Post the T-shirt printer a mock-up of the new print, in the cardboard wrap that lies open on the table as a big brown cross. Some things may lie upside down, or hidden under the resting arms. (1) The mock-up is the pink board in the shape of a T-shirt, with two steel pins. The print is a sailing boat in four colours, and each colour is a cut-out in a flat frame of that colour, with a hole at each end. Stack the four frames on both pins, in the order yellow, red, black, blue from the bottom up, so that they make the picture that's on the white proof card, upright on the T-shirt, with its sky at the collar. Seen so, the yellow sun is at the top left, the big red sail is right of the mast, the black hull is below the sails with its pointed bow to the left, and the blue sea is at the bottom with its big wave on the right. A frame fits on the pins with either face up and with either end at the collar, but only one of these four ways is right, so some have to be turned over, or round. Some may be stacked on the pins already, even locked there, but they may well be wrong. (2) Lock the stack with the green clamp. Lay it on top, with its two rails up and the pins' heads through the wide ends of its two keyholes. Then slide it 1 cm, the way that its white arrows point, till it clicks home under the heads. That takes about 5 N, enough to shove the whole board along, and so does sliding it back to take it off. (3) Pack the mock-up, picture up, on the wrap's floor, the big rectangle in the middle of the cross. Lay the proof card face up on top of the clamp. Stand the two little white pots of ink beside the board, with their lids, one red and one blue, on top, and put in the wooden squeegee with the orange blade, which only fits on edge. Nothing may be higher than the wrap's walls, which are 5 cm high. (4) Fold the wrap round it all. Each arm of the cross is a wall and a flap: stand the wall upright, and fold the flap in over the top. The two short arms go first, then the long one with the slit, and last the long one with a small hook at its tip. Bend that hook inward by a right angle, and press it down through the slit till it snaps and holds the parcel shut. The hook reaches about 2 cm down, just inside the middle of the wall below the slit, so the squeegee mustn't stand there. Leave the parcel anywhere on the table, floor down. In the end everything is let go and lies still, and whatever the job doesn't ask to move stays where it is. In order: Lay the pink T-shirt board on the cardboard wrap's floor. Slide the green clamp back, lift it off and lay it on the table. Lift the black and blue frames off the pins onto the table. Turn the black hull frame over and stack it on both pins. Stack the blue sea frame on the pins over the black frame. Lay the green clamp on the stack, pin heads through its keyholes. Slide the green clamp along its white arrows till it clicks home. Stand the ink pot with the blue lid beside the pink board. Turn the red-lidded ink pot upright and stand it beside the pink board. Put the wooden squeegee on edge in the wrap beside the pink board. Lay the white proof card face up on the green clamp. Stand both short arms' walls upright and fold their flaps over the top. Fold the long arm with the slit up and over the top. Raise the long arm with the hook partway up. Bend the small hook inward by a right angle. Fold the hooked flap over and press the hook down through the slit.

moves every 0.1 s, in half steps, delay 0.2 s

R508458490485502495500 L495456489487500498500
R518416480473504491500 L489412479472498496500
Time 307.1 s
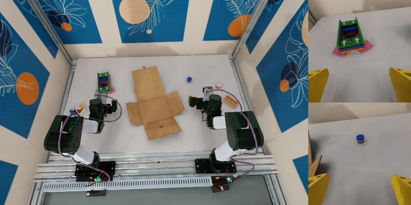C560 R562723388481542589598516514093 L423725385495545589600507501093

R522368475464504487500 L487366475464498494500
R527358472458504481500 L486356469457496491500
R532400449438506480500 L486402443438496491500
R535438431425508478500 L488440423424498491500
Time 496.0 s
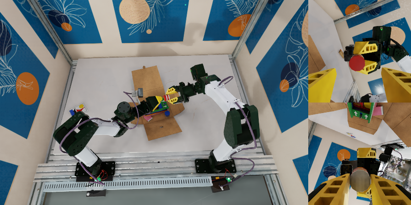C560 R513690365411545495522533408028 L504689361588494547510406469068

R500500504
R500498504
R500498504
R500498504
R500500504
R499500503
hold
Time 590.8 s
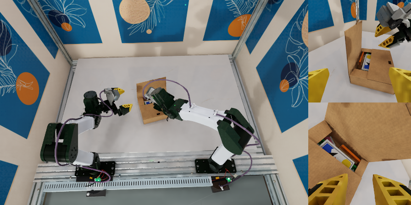C560 R504705378482563576558445560036 L461701372586518548549499413092

R469358522531524561500 L499492503
R469352522531526565500 L498494504
R470350521530528568500 L499494506
R474356519530524559500 L499496506
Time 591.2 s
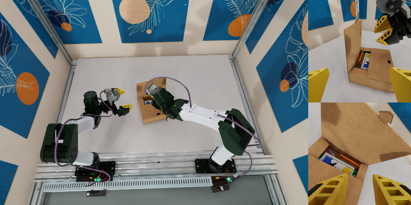C560 R503701379480558579571454553036 L461701372586518548549499413092

R473350517530524564500 L500496504
R474346519530526571500 L500496504
R476354515529522562500 L500496504
R476348515529522566500 L500496504
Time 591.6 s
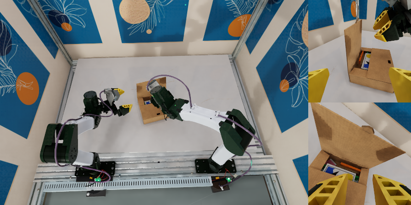C560 R501697380478553582583465544036 L461701372586518548549499413092

R479358511528518556482 L500496504
R478350514528520565482 L500496504
R480358513528518556491 L499496503
R480350513529520562500
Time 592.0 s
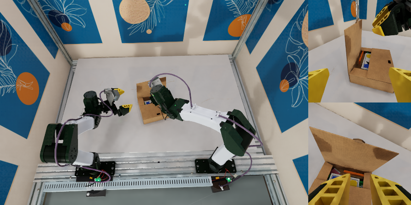C560 R500694381477549584589476538023 L461700372586518548549499413092

R481356512528516553482
R477356535527514547482
R475356558527512540495
R474362572525510534500
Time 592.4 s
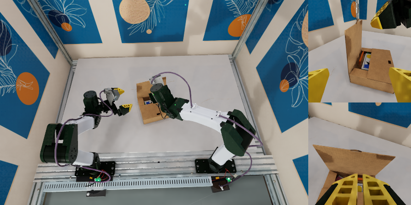C560 R499689383476544587594489532000 L461700372586518548549499413092

R480394559520508528500
R483418548516506523500
R479424541517502520500
R476420541517502520500
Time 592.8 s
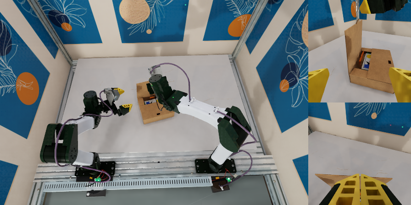C560 R496682392476539589596493529000 L461700372586518549550499413092

R479416539517502520500
R481414533519502519500
R483414529519502519500
R484418527518502517500
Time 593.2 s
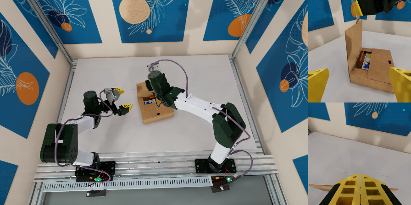C560 R494682397475539589596495529000 L461700372585518549550499413092

R485420528518504517500
R485420528519504516500
R486420523519502516500
R489420516518502515500
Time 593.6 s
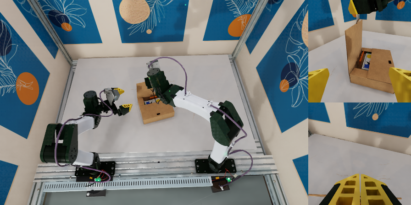C560 R493682400475539589596496528000 L461700372585518549550499413092

R490416514519502516500
R488414512519502516500
R488416512519502516500
R488416512519502516500
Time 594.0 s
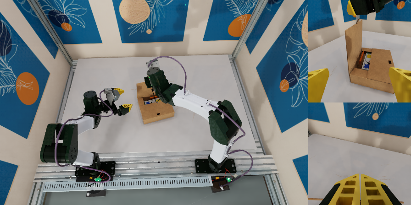C560 R493682400475539589596496529000 L461700372585518549550499413092

R492426510518502515500
R496446505514502510500
R501468502509502506500
R502478499505504504500
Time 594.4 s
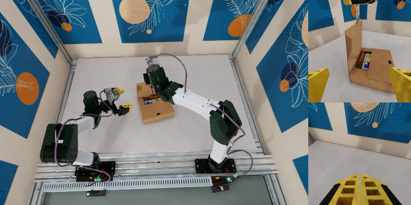C560 R491675402473532591596499529000 L461700372585518549550499413092

R503482498
R503486498
R504492500
R503494498
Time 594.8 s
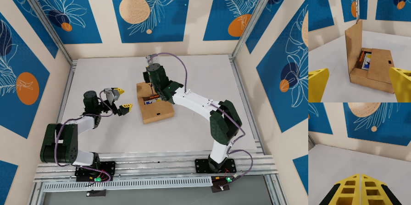C560 R492673403474530592596500527000 L461700372585518549550499413092

R502494496
R501494497
R501494497
R502496499
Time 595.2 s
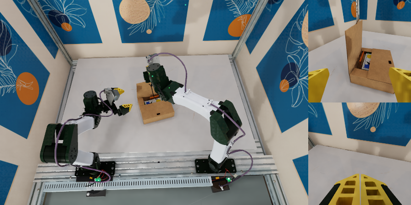C560 R492673403475530592596499527000 L461700372585518549550499413092

R502496499
R502496499
R501496497
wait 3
R500504500
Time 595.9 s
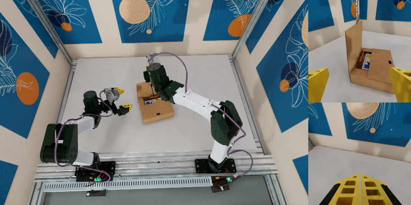C560 R492672403475530592596500527000 L461700372585518549550499413092

R500504500
R496526498
R493548497
R494564499
R494580499
R493574497
R493566497
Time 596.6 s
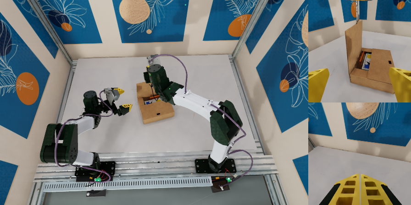C560 R493675402475529592596501526000 L461700372585518549550499413092

R495566491
R495568489497498495500
R494570487496498493500
R493562485497498495500
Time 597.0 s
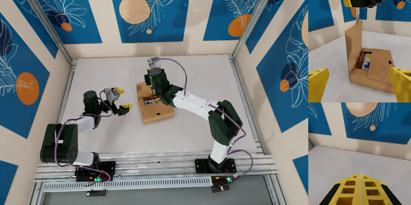C560 R493678402475528593597501526000 L461700372585518549550499413092

R492556486
R493556488497498495500
R494556490497498495500
R494558490497498495500
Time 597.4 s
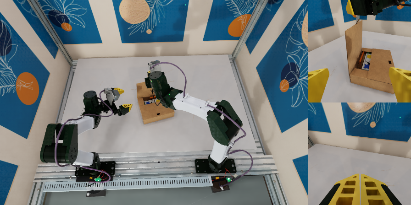C560 R493682401474527593596501526000 L461700372585518549550499413092

R494556490494498494500
R492552491494498494500
R493548493494498494500
R493550493494498494500
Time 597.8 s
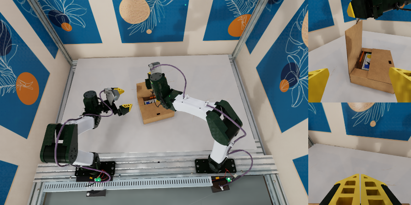C560 R493683401474527593596502526000 L461700372585518549550499413092

R493550493494498494500
R493550493494498494500
R493546493494500494500
R493536497496500493500
R496530498497500495500
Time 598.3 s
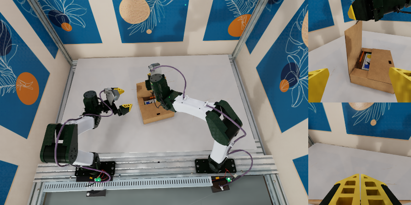C560 R493685400474527593596501527000 L461700372585518549550499413092

R500516500
R503510501
R503510501
R503510501
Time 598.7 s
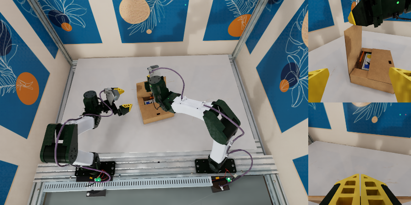C560 R492687400474528593596501527000 L461700372585518549550499413092

R502510499
R502510499
R502510499
R502510499
R502510499
R502510499
R502508499
R498504501486496492500
R495498503475492490500
R491492505466488486500
R488484503462486488500
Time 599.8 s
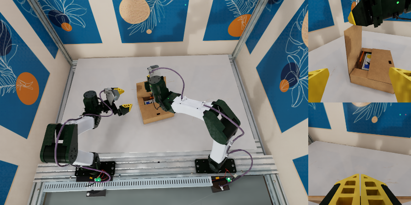C560 R492688400475531592596499527000 L461700372585518549550499413092

R491482501458480489500
R497480502456476490500
R501482502456474490500
R501488497455472488500
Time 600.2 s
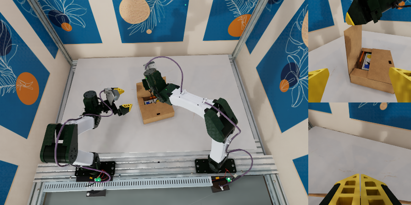C560 R490688401472551581594496535000 L461700372585518549550499413092

R499494491459470488500
R497498488464470487500
R500496486470474490500
R500484488483480496500
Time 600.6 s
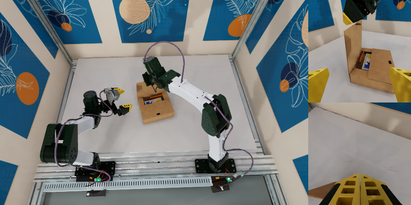C560 R490691402470570565589497545000 L461700372585518549550499413092

R503480489490486499500
R504478491494490501500
R503478493497492502500
R502476496499494503500
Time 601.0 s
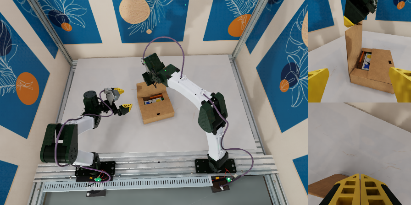C560 R489692401468575559587498550000 L461700372585518549550499413092

R502476499499494503500
R503476501
R500476504
R497480507504500507500
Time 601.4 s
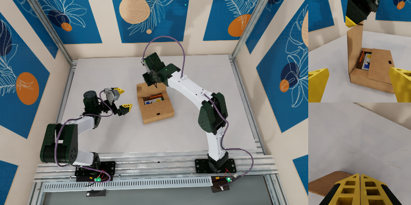C560 R490691400468577555585498552000 L461700372585518549550499413092

R494482506506500506500
R494484506505500504500
R496484505505502504500
R496486505505502504500
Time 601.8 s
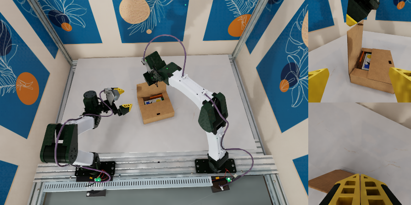C560 R490691400467577555585499553000 L461700372585518549550499413092

R496488505505502504500
R496490505
R498492504
R498494501
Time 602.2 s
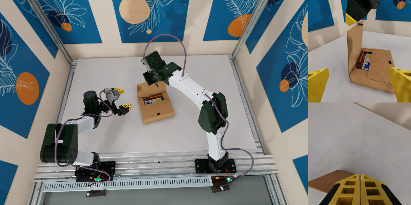C560 R490690400466576555585499553000 L461700372585518549550499413092

R500496500
hold
hold
R502500496
